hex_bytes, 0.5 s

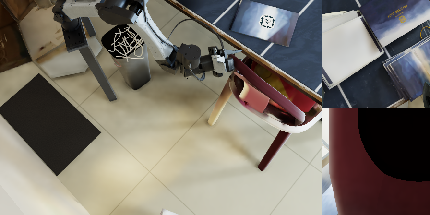R 172 920 572, 97 5 25, 17 59 -79, 27. L -329 647 1331, 45 88 17, 31 2 -95, 98. Camera 949, -9 92 39, 100 10 0

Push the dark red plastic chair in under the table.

87A88383E8517D8803C70800800800800800800000
